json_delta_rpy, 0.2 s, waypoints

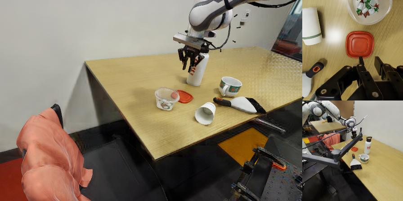R 645 -297 179, 0 -4 -100, 100 4 0, 28. Camera 254 521 541, 48 -68 -55, -75 -64 14

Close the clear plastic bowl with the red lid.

{"arm": {"position": {"x": 44.0, "y": -19.1, "z": -76.6}, "rotation": {"roll": 1.8, "pitch": 0.0, "yaw": -1.6}}}
